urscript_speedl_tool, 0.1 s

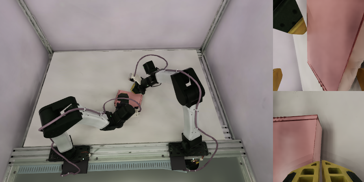R -20 853 538, -75 66 -2, 14 20 97, 0. L -66 837 441, 11 50 86, -5 87 -50, 90. Camera 900, 1 85 53, 100 -1 0

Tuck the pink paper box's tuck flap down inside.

speedl(in_tool([0.000, 0.006, -0.001, 0.00, 0.00, 0.00]), a=5) # right
rq_move(255) # right
speedl(in_tool([0.000, 0.000, 0.000, 0.00, 0.00, 0.00]), a=5) # left
rq_move(9) # left
